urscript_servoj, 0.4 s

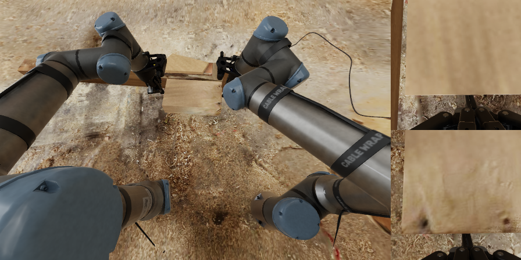R joints -56 -92 -112 -58 102 -54, 465 -92 200, 0 25 -97, 100 -3 -1, 0. L joints -79 -89 -112 -73 76 102, 471 194 201, -1 -25 -97, -100 1 1, 0. Camera 69 2 769, 36 4 -93, 6 -100 -2
servoj([-0.9832, -1.5990, -1.9578, -1.0192, 1.7762, -0.9487]) # right
rq_move(254) # right
servoj([-1.3812, -1.5457, -1.9537, -1.2693, 1.3260, 1.7762]) # left
rq_move(255) # left

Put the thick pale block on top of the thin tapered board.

servoj([-0.9913, -1.6436, -1.8670, -1.0592, 1.7869, -0.9595]) # right
rq_move(255) # right
servoj([-1.3765, -1.5893, -1.8700, -1.3114, 1.3182, 1.7841]) # left
